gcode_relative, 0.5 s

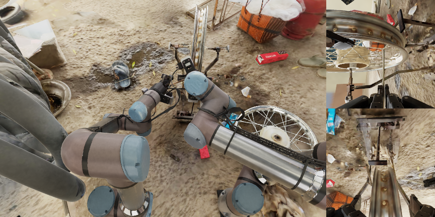R 509 -107 387, 70 -14 -70, 16 99 -4, 87. L 561 2 326, 84 -48 -24, -23 9 -97, 5. Camera -106 49 1092, 53 -1 -85, -1 -100 0

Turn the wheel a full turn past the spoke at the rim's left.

T1 G91 G1 X0.0 Y0.1 Z0.0
T2 G91 G1 X-0.6 Y-4.4 Z1.6 A0.0 B0.0 C0.0 S0.1
